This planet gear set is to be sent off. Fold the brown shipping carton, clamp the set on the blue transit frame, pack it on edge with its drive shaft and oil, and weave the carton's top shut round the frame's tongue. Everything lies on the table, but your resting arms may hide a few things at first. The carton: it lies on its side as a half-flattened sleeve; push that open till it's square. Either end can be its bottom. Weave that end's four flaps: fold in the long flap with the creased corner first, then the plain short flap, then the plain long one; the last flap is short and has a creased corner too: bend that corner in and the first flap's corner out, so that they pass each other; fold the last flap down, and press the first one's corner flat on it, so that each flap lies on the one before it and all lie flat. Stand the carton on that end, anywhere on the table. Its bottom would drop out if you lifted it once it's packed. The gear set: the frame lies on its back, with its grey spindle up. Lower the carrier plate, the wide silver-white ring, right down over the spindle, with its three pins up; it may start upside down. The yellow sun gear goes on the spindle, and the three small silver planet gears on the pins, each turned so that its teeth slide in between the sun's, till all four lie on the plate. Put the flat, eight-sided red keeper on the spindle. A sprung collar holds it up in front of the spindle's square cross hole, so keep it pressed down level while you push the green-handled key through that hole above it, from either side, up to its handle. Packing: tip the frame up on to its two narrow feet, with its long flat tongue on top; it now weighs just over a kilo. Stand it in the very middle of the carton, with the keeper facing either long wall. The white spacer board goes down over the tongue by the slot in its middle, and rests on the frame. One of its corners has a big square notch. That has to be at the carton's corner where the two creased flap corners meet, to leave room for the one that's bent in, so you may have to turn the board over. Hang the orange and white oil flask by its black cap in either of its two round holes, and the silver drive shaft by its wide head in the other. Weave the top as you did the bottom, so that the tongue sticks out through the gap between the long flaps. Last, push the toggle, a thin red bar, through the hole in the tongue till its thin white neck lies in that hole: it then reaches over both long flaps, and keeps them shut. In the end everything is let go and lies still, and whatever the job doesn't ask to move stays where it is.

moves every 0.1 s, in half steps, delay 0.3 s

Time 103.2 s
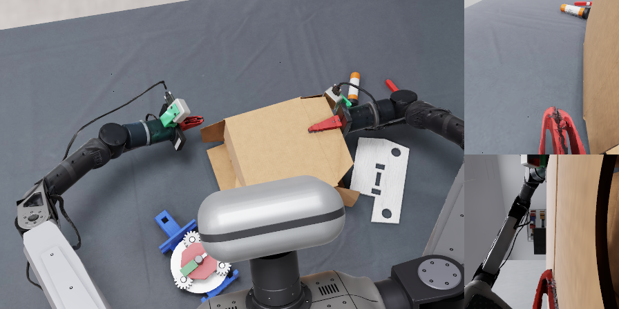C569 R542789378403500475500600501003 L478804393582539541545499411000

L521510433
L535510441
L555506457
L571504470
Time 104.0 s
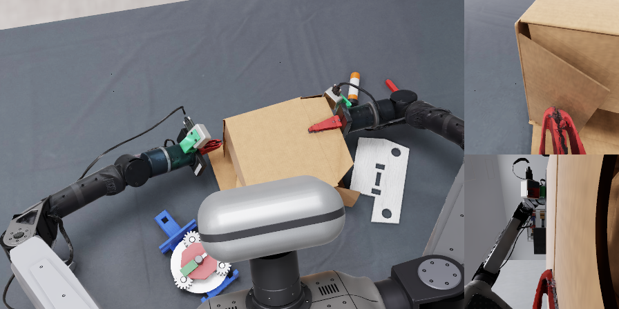C569 R542789378403500475500600501003 L490804377581539543547500412000

L511502494
L511502494
L509502496
L507502497
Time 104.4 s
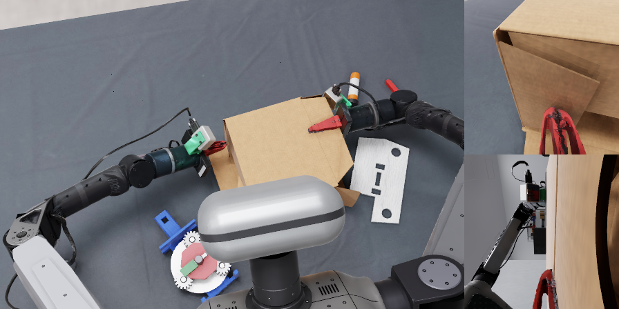C569 R542789378403500475500600501003 L491804377582539543546500411000

hold
hold
hold
L478502490500502500500
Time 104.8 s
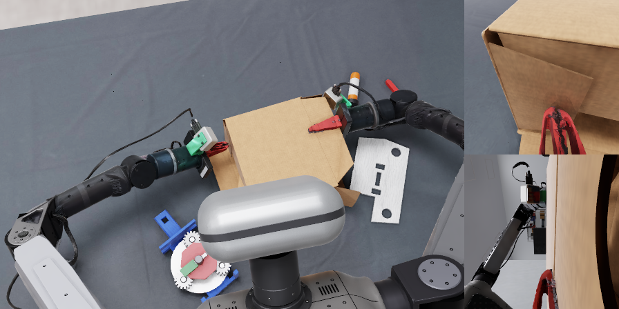C569 R542789378403500475500600501003 L492804376582539542546500411000

L455504481500504502500
L434516471496506501500
L416526470497508504500
L418548470495508503500
L426564472498506502500
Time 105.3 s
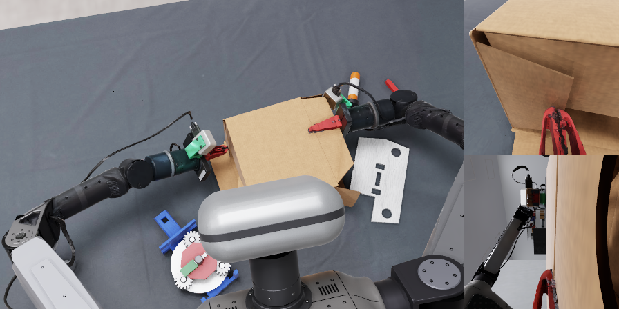C569 R542789378403500475500600501003 L490804372585537537539501408000

L448572476496504501500
L464576477494504501500
L482554488
L499532494496502499500
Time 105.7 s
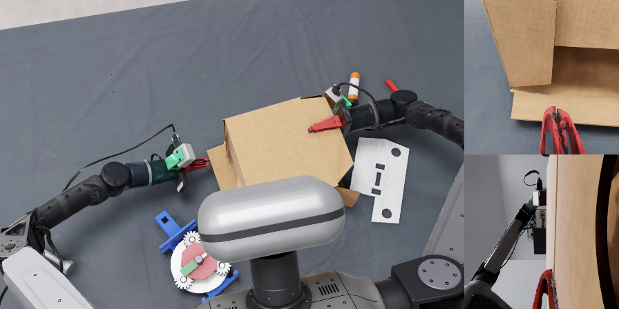C569 R542789378403500475500600501003 L478814366587538531533501406000

L527514507
L547508523502498502500
L551492520
L542480514502502498500
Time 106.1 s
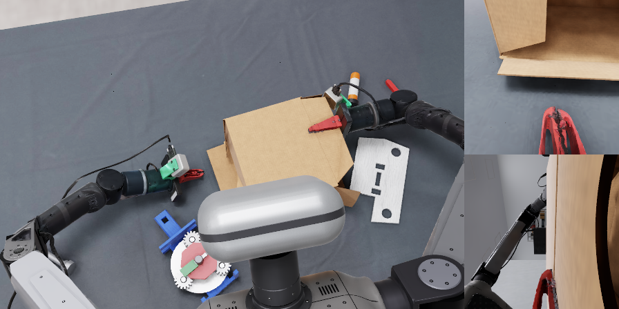C569 R542789378403500475500600501003 L478822365588539528531498405000

L534460514
L531446520
L536446525
L544452528506500501500
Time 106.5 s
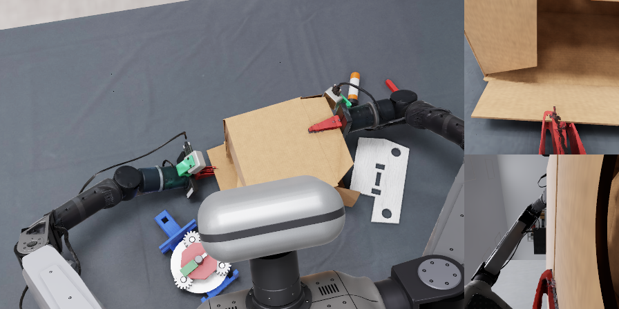C569 R542789378403500475500600501003 L488821366588539527531497405000

L532468522
L517476515506502499500
L506482511
L504484511
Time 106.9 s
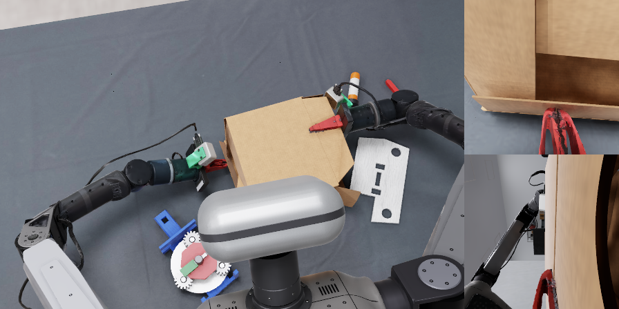C569 R543789378403501476500600501003 L494815369587540528531498405000

L504486511
L504486511
L502490509
L499496504
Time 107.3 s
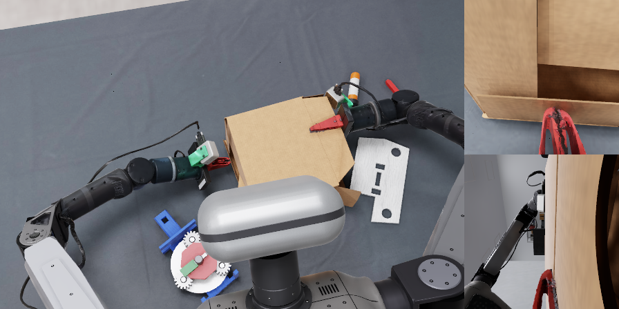C569 R543789378403501476500600501003 L494814369587540528531498405000

hold
hold
hold
hold
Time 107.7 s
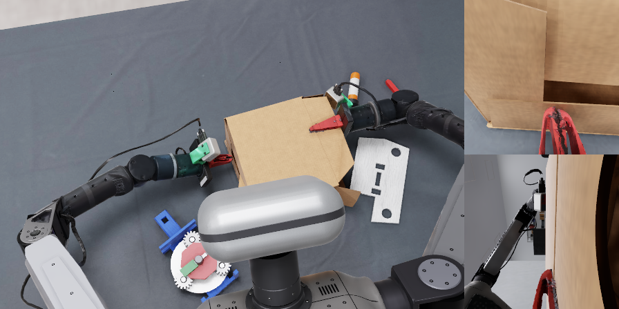C569 R542789378403500476500600501003 L495812370588539528531499405000

L481500492
L464498487
L448486472497500506500
L436476464496502509500
L429464446500504512500
